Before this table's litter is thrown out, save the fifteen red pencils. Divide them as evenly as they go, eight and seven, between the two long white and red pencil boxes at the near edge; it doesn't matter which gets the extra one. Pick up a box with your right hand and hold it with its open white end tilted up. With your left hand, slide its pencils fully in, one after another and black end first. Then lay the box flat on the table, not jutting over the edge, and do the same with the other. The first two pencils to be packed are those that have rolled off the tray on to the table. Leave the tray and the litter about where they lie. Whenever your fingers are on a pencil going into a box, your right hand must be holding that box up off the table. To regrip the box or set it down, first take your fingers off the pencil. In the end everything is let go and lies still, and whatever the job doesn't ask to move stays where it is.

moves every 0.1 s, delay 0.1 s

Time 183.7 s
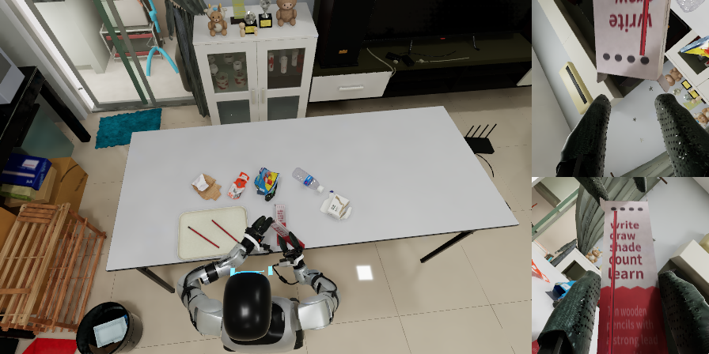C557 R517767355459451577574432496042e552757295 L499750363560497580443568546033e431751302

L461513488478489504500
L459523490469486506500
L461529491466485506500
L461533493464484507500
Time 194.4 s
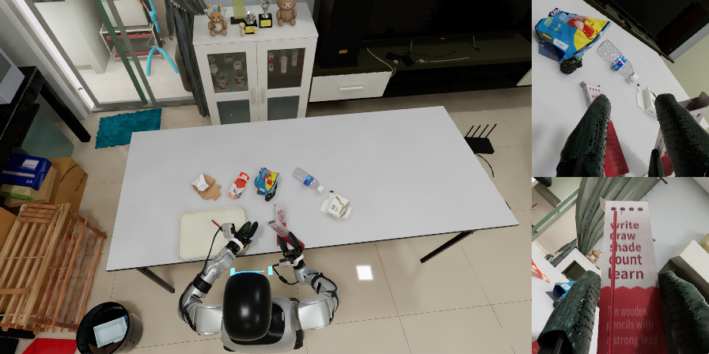C557 R517767355459451577574432496042e552757295 L484759363548523585571433477033e433762290

L463533510469474517500
L462534509468474517500
L460537509467474517500
L461539507467474518500
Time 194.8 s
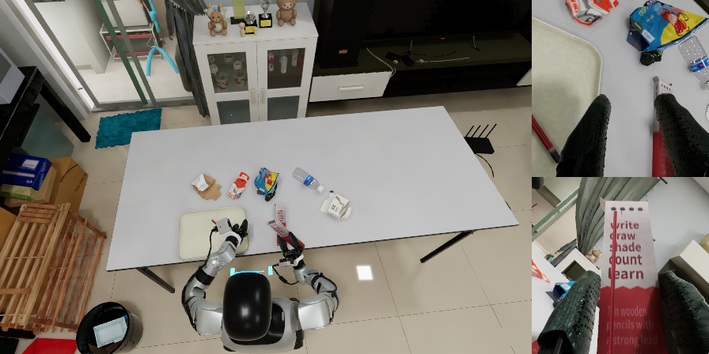C557 R517767355459451577574432496042e552757295 L473767367518555582582446518033e436760297

L461540506467474518500e526490528
L460539506467473518500e529487529
L461535506469475517500
L459530505472476517500
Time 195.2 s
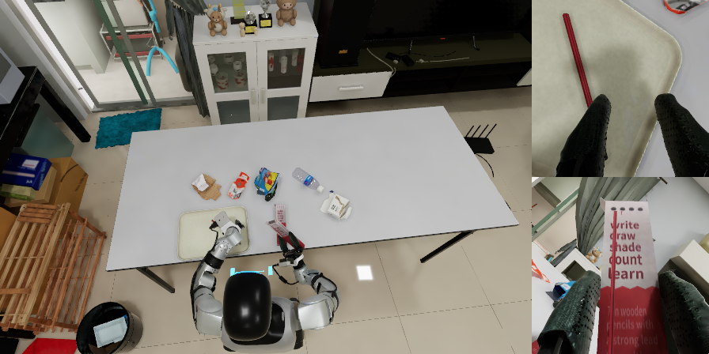C557 R517767355459451577574432496042e552757295 L460781371479583551577481561033e445755308

L471525501478483512500
L479521498484487509500
L487511498492493505500
L493504500497497503500
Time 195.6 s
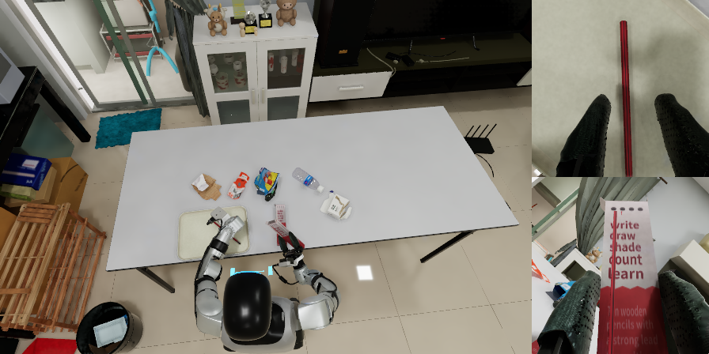C557 R517767355459451577574432496042e552757295 L453788371464589529567503574033e449748315

L496499502
L496498502
L498497503
L498496503
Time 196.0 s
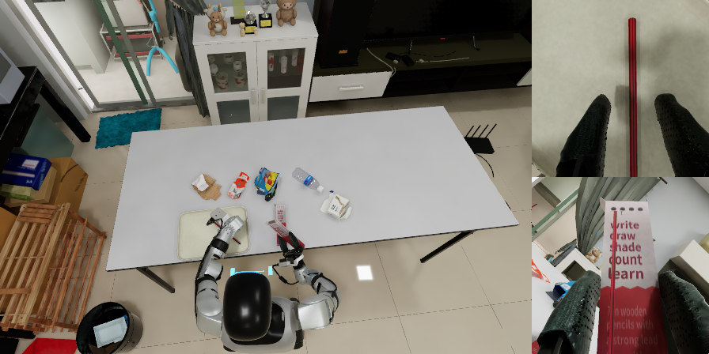C557 R517767355459451577574432496042e552757295 L452789371462589527566505575033e450748315

L498497502
hold
hold
hold
L495506504500499500484
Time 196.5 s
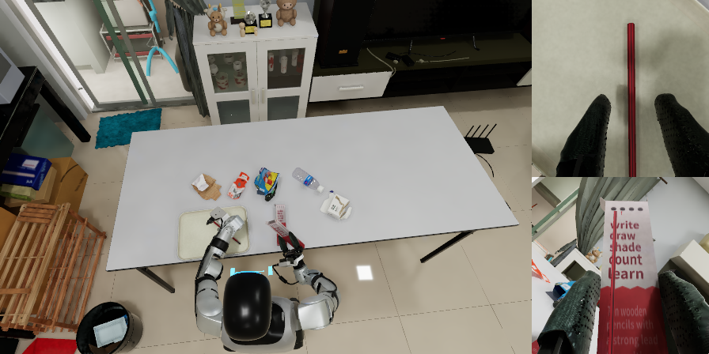C557 R517767355459451577574432496042e552757295 L452788371462588527566505575033e450747316

L491512508501499500484
L488518509501499500491
L488521508
L491518505
